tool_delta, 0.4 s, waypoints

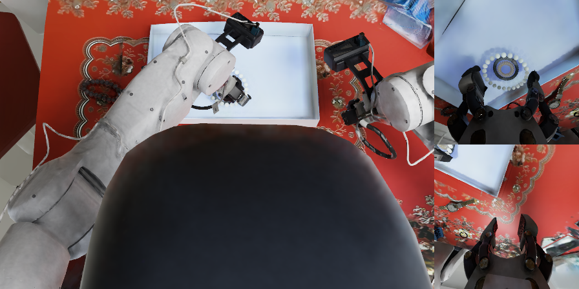R 253 917 355, -13 95 28, 91 0 42, 46. L 18 1009 445, 20 95 23, 77 -1 -64, 91. Camera 1041, 0 95 30, 100 0 0

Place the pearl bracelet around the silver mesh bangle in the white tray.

R500500500500500500499 L495500517500500500497
